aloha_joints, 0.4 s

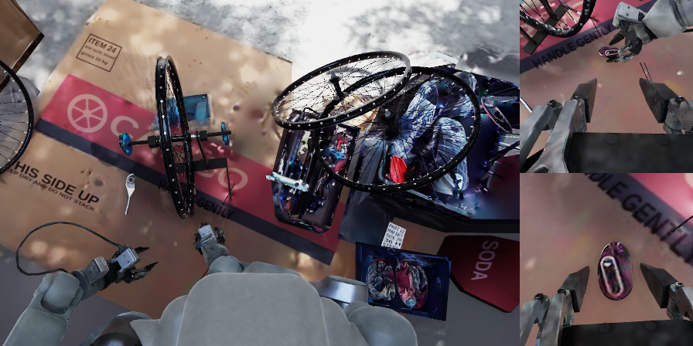R joints -49 87 -51 66 49 -15 42, 320 182 13, 53 31 -79, 49 -87 0, 63. L joints 130 -39 -57 -113 -18 4 39, 211 314 220, 39 -51 -77, -79 -61 0, 50. Camera 73 -6 1461, 31 0 -95, 1 -100 0
[2.276, -0.688, -0.991, -1.974, -0.314, 0.063, 0.680, 0.49, -0.848, 1.516, -0.895, 1.160, 0.861, -0.260, 0.729, 0.62]

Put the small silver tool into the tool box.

[2.276, -0.688, -0.991, -1.974, -0.314, 0.063, 0.680, 0.50, -0.847, 1.515, -0.895, 1.161, 0.861, -0.260, 0.729, 0.21]
